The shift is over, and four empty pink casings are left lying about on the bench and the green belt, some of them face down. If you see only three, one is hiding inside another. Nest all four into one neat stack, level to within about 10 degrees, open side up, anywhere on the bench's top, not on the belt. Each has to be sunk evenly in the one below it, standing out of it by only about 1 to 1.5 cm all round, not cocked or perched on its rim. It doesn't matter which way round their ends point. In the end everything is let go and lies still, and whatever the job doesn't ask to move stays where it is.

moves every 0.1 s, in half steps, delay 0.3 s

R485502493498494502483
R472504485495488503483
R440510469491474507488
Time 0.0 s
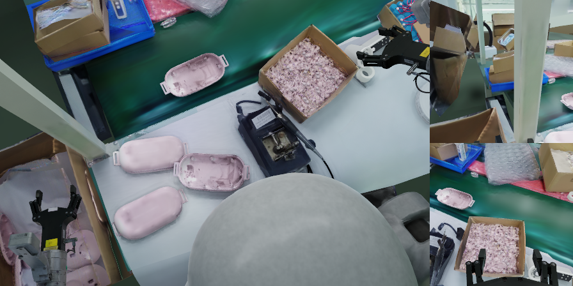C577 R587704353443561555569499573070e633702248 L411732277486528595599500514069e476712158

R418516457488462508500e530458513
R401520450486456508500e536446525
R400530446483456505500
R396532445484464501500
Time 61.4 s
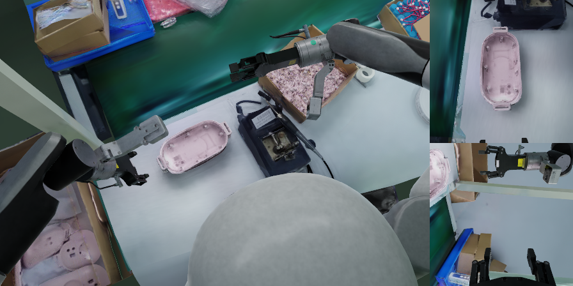C577 R512707337403509476493401493054e621658305 L458734291529594516549500413053e401652214

hold
hold
hold
hold
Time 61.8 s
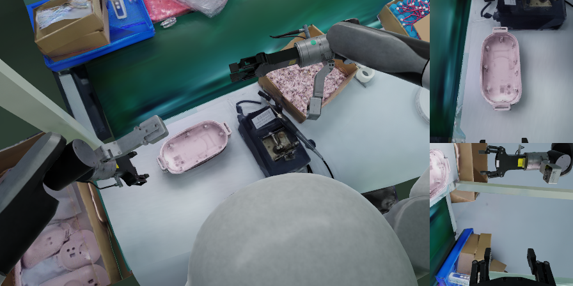C577 R512707337403509476493401493054e621658305 L458734291529594516549500413053e401652214

done
